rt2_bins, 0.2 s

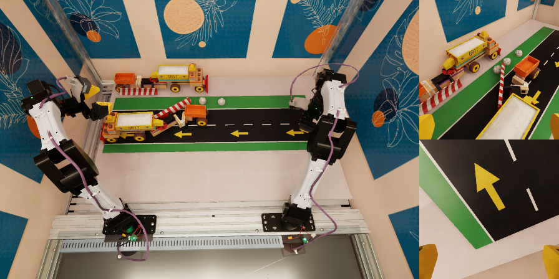R 398 -433 116, -1 -2 -100, 87 -49 0, 86. L 397 383 288, 62 -71 -32, -75 -66 2, 92. Camera -166 -1 943, 50 -1 -87, -1 -100 0

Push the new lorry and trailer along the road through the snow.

0 128 128 128 128 128 128 18 128 128 128 128 128 128 0
